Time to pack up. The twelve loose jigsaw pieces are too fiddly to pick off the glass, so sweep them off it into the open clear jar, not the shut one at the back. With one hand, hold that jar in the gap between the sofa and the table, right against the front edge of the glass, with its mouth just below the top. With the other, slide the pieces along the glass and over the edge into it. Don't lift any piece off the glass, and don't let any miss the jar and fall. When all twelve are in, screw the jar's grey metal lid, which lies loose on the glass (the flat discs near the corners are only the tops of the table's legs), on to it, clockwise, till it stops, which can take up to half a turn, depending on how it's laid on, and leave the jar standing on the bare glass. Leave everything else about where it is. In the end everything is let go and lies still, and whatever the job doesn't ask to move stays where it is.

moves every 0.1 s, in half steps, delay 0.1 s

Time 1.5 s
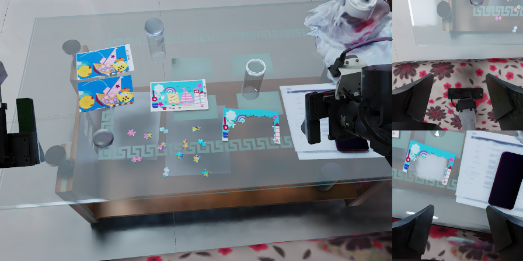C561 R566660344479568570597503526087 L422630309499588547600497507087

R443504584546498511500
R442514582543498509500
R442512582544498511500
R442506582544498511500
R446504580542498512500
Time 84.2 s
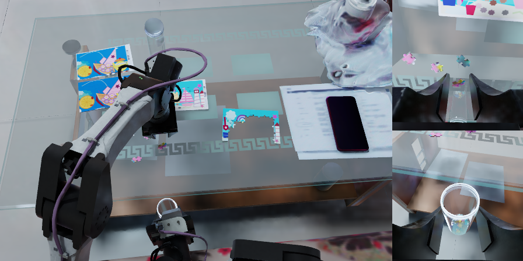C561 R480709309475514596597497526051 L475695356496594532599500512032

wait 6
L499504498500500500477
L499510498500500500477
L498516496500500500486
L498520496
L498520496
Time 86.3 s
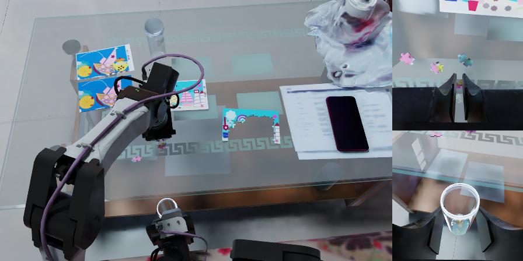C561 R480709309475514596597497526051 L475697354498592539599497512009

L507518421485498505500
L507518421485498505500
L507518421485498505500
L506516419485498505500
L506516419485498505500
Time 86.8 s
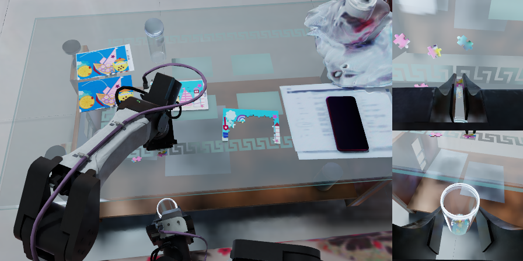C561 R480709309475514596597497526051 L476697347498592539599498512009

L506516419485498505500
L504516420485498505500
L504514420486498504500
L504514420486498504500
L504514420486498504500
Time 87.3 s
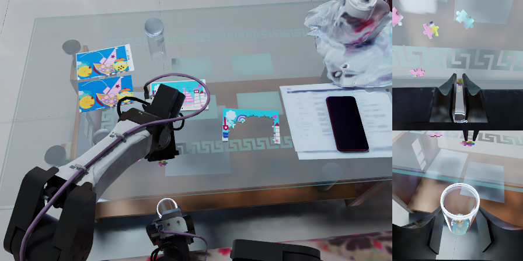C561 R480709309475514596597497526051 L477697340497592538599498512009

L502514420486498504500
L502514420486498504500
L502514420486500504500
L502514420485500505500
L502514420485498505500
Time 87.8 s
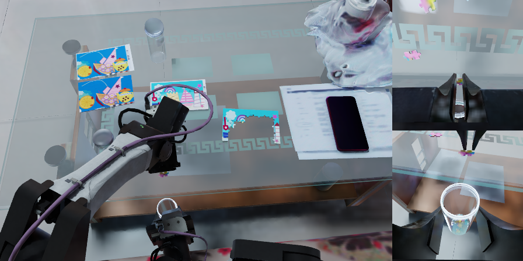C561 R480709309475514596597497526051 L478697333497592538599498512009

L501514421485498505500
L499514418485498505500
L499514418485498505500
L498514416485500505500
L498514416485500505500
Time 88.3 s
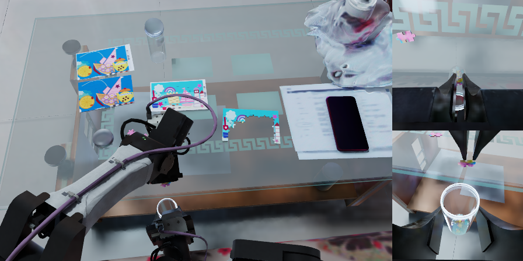C561 R480709309475514596597497526051 L480697326497592538599498512009

L496514417485498505500
L495510419485498505500
L494508422485498505500
L493506424485498505500
L491502425485498505500
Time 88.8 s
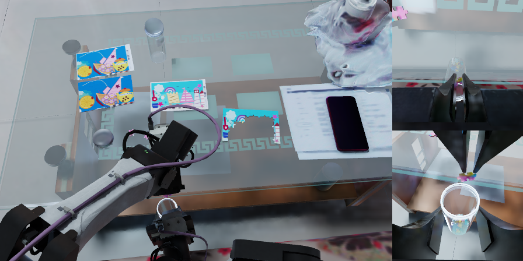C561 R480709309475514596597497526051 L481697319498592538599498512009

L490500432485498506500
L491496439487498506500
L490492452489498505500
L495482467494496502500
L495472478
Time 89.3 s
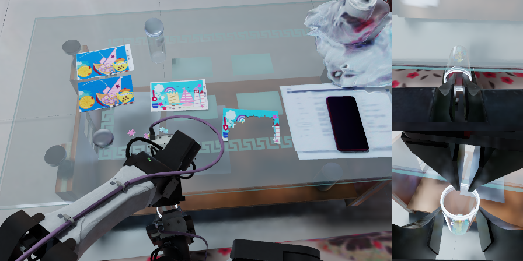C561 R480709309475514596597497526051 L481698312496595532599500511009

L497462484
L498454501501498497505
L500446520503498497505
L502444549505500496510
L495450570506500498507
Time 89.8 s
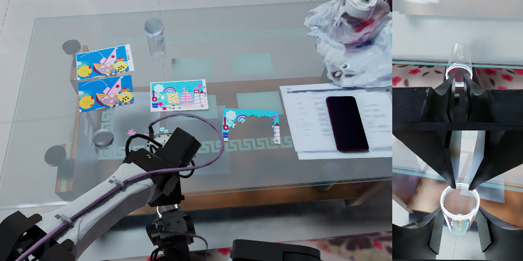C561 R480709309475514596597497526051 L480695313496595531599500512015

L490466568
L487484565497504503505
L489490564495506504505
L490486568497508503500
L491484574497508503505
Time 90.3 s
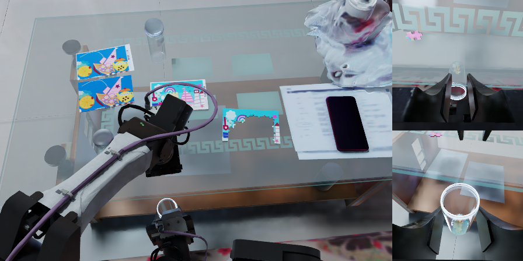C561 R480709309475514596597497526051 L479690330497594535599498513025

L491484574497508503505
L492486571497508503500
L491488569497506503505
L491488569497506503500
L490488568497506503500
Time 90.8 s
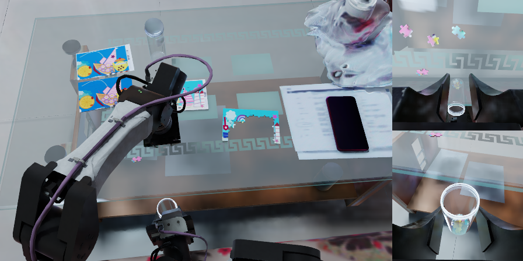C561 R480709309475514596597497526051 L478688348498593537599498511033

L489492564495506504500
L489498559495506504500
L491502534493504503500
L492508527493504503500
L493508525491504504500
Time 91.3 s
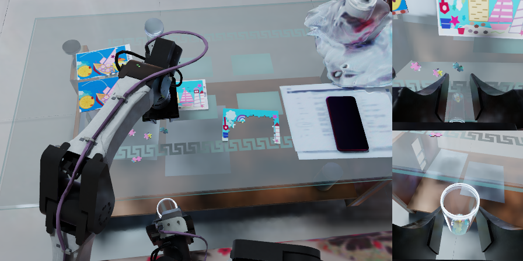C561 R480709309475514596597497526051 L476687363497592539600499510034

L497506523493502503500
L495512519493502503500
L493514509493502503500
L494514507492502501500
L496516500494502501500
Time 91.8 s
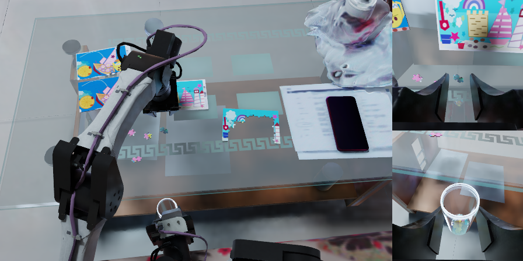C561 R480709309475514596597497526051 L476689369497593538600500509034

L497516493
L499518487
L499522487
L500518491
L504510500
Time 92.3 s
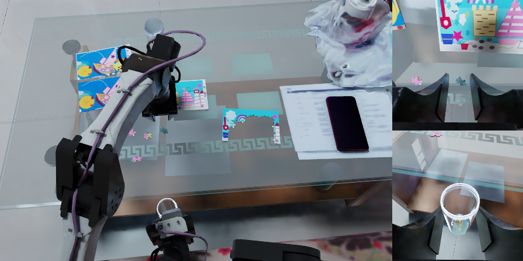C561 R480709309475514596597497526051 L475694368496594533600501509034

L505502502
L507490506506500499500
L506482508508500499500
L506480508508500499500
L507482506507500497500
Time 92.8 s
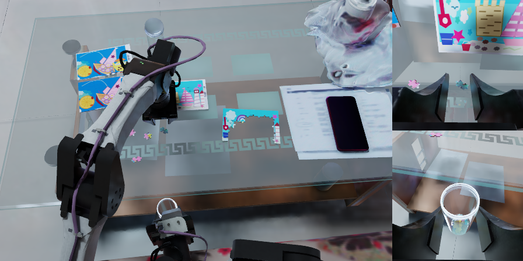C561 R480709309475514596597497526051 L475697367496595532600502508034

L509482505506500498500
L508482503
L505480502
L505482502
L505482502
L503484503
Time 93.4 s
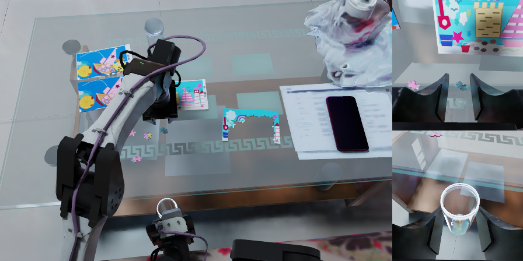C561 R480709309475514596597497526051 L475697368496594533600501508034

L503486503
L501492502
hold
hold
hold
L503502501502500499475
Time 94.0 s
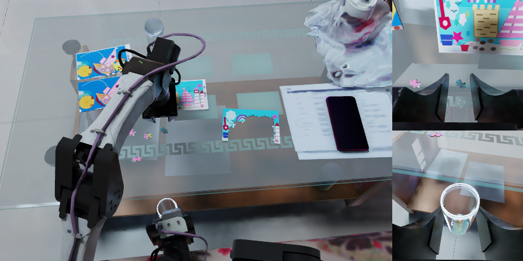C561 R480709309475514596597497526051 L475695368496594534600501509034

L506508499502500499475
L504512500502500499485
L504518498
L503522497
L502524495
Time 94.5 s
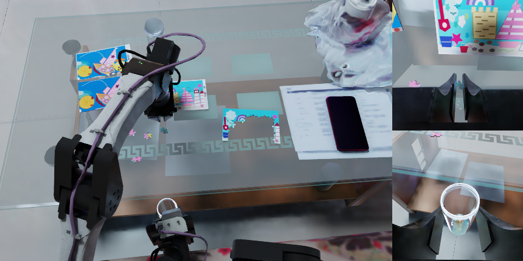C561 R480709309475514596597497526051 L475695368497593536600500509010

L503524492
L503522492
L505520491
L505522487
L505522481
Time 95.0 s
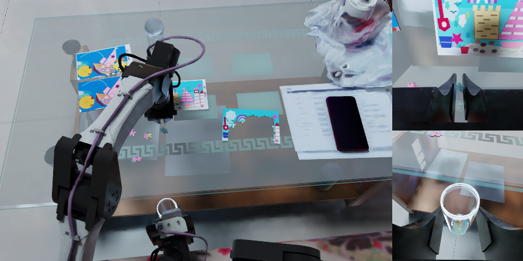C561 R480709309475514596597497526051 L475697368497593537600500509010

L506522473494500501500
L507522466492502501500
L506522465492502501500
L506522458492502501500
L505522456492500501500
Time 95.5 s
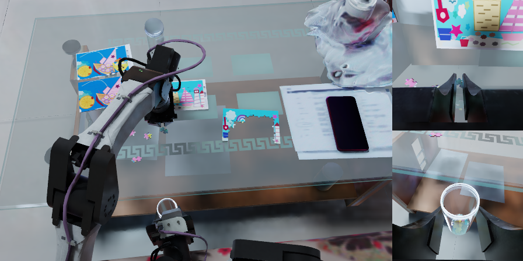C561 R480709309475514596597497526051 L475697365498593537600499508010

L505522456494500502500
L506522458
L505522456
L505522456494500501500
L503522457494500501500
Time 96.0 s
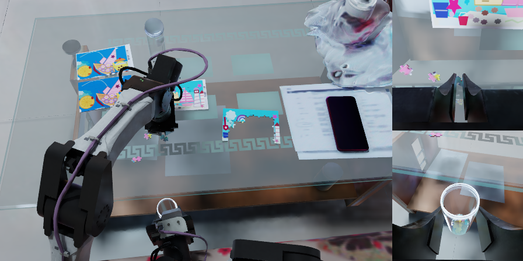C561 R480709309475514596597497526051 L476697358498593536600499507010

L503520457494500501500
L504520455494498501500
L505520452493498503500
L506520454493498503500
L504520455494500502500
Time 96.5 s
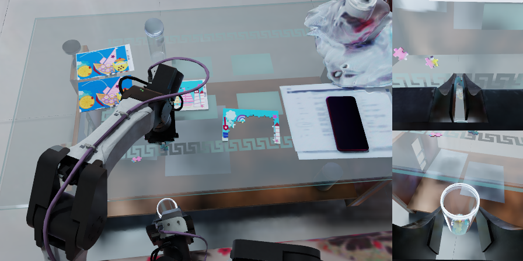C561 R480709309475514596597497526051 L477697351498594535600499507010

L500520454
L500518454494498502500
L501518456494498502500
L501518458494498502500
L501518456494498502500
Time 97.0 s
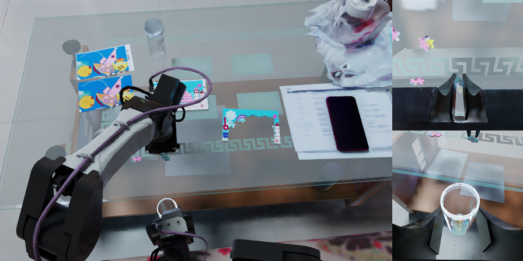C561 R480709309475514596597497526051 L478697344499594534600499506010

L500518454494498502500
L500516454495498504500
L500516454495498504500
L499516457495498504500
L497516458497496503500
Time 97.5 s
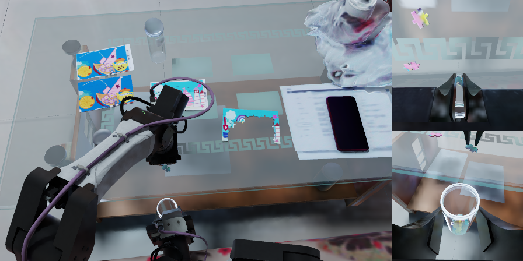C561 R480709309475514596597497526051 L479697336499595533600499506010

L495516459497496503500
L495516459497496503500
L495516459495498504500
L495516459496498506500
L497518458496498506500
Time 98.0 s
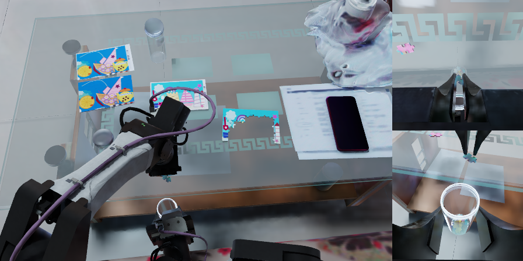C561 R480709309475514596597497526051 L479697329500595532600498506010

L496518456496496506500
L494518457496496506500
L491518458496496506500
L491518458497496508500
L491518458497496508500
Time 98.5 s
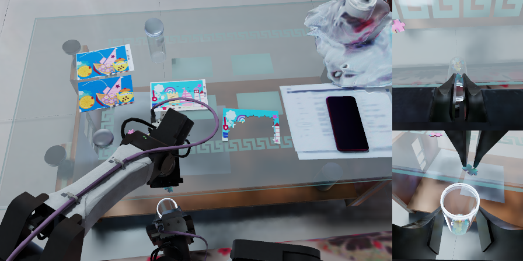C561 R480709309475514596597497526051 L481696322501595531600497506010

L491518458497496508500
L489518459497496508500
L486514463497496508500
L486512467500496509500
L485508471500496509500
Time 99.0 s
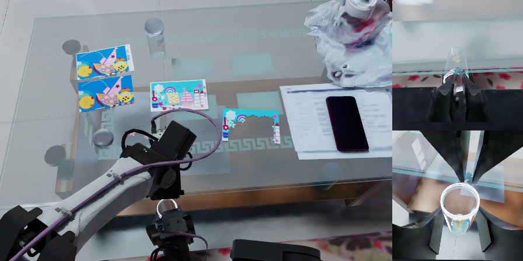C561 R480709309475514596597497526051 L481696315502595530600496505010

L486508473498496510500
L484508479498496510500
L481510478497496512500
L478510479495496513500
L476510480495496513500
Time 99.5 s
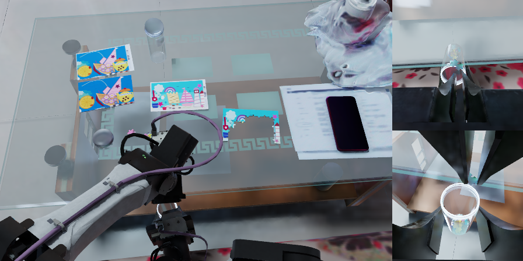C561 R480709309475514596597497526051 L483694313504595532600494505010

L475506483493496514500
L475498487493496514500
L473494499493496514505
L473486514495496513505
R500500496 L460482539498496512510
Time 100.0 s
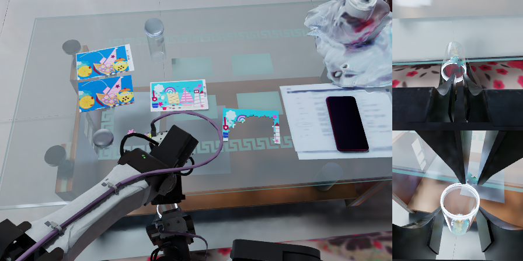C561 R480709309475514596597497526051 L483692312503595532600495506013

R501500493 L439486555497496512508
R501500493 L436500543494498516505
R502500495 L432512540491502515508
R503500497 L431524537487506516507
L429528537487504515500
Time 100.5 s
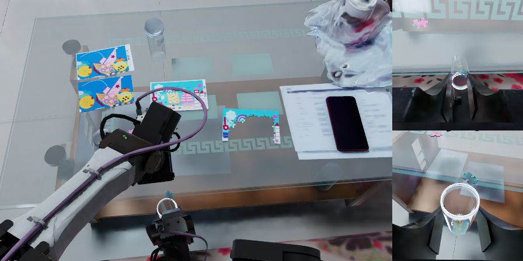C561 R480709309475514596597497526051 L476685323502593538599494509027

L428526545488504512506
L433524547487506510506
L444524542488508507500
L456530545486508508500
L471538543485508506500
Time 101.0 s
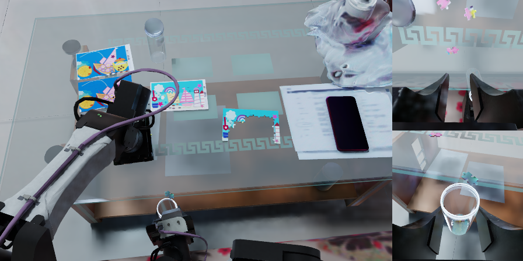C561 R480709309475514596597497526051 L463684334498592539599497512034

L482538534485508506500
L486542528485506505500
L486542523485506505500
L488542527485504505500
L486544517485504505500
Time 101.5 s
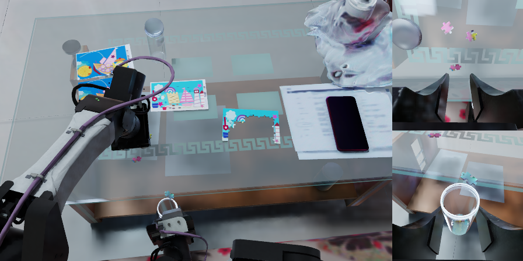C561 R480709309475514596597498525051 L461685344499592540600497509034

L487550506483504505500
L488552497483504505500
L489556496485502505500
L489554496485502505500
L489554494486502504500
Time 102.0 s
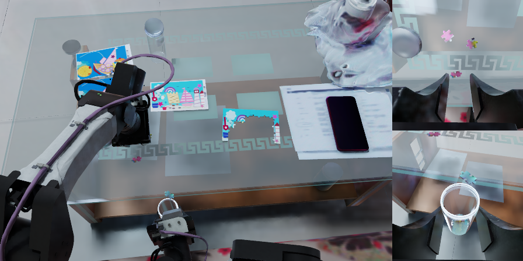C561 R481709309476514596597497525051 L461687346499592538600498509034

L491558493486502504500
L491558493487502506500
L491558493487502506500
L490558491487502506500
L489558490486502504500
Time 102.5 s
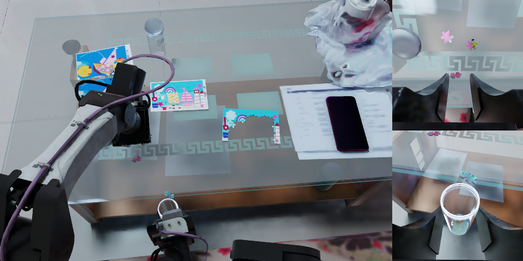C561 R481709309475514596597497525051 L461688346499592538600498509034

L489558490486502504500
L489550490486502504500
L492530492493500503500
L497508497
L500498500
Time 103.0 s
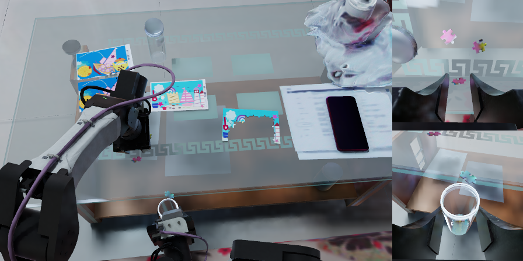C561 R481709309475514596597497525051 L460695345497595533600500508034

L499496503
L501496502
L500496500
L500496500
L500496500
L500496500
L500496500
L500496500
L500496500
R499500503 L501488497
R500500504 L500478496
R498500505 L502462490
R499500507 L506448484
R499500507 L527448467500502500500
R499500507 L548450451502504499500
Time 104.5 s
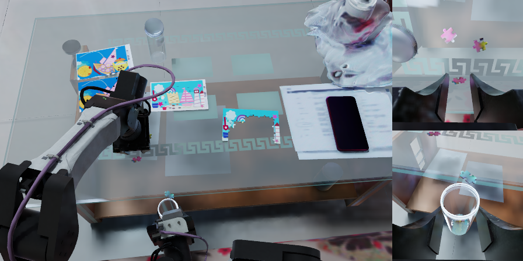C561 R481709309475514596597497525051 L459695344497595532600500508034

R499500507 L566462436502504499500
R499500507 L570482421500504500500
R496500506 L551494432
R495500504 L540498441499496503500
R494500502 L534494453502494504500
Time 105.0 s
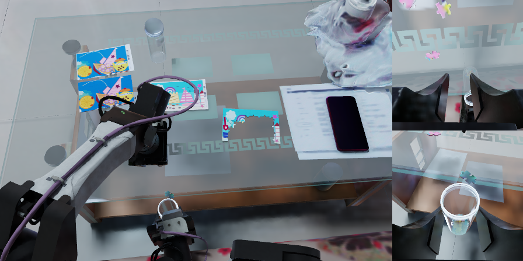C561 R481709309475514596597497525051 L472692333501595532600498501034

R494500502 L531490456504494505500
R496500502 L529486466506496504500
R496500502 L521490473506494504500
L514494481508494503500
L509498485508494503500
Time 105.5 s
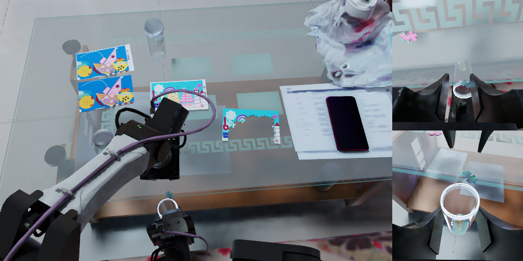C561 R481709309475514596597497526051 L478693325501595530600499500034

L509496490508494503500
L509492496509494500500
L506492499509494500500
L504498498510494502500
L502496499510496502500
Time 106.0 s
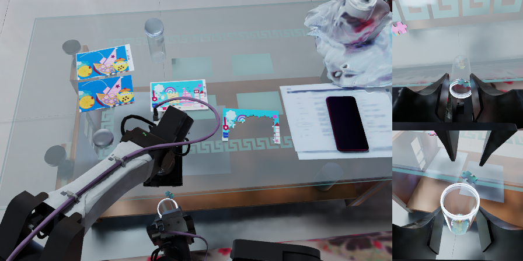C561 R481709309475514596597497526051 L480696322500596529600499500034

L503492501510496502500
L502486506509496500500
L501484506509496500500
L500484504508496503500
L499484503508496503500
